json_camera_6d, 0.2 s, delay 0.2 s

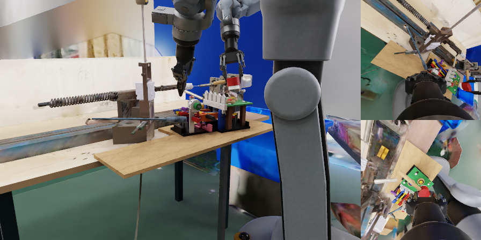R 201 -144 1057, 3 99 -16, 94 -9 -34, 48. L 1 -78 834, -8 73 68, 36 -61 70, 0. Camera 307, 0 -97 -25
{"right": {"position": [0.201, -0.144, 1.057], "rotation": [0.346, 0.143, 0.928, 0.938, -0.085, -0.336], "gripper": 0.048}, "left": {"position": [0.001, -0.078, 0.834], "rotation": [-0.930, -0.298, 0.215, 0.360, -0.613, 0.704], "gripper": 0.000}}

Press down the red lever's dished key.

{"right": {"position": [0.189, -0.148, 1.030], "rotation": [0.182, 0.029, 0.983, 0.982, -0.046, -0.181], "gripper": 0.003}, "left": {"position": [0.001, -0.066, 0.884], "rotation": [-0.929, -0.255, 0.268, 0.361, -0.459, 0.812], "gripper": 0.000}}
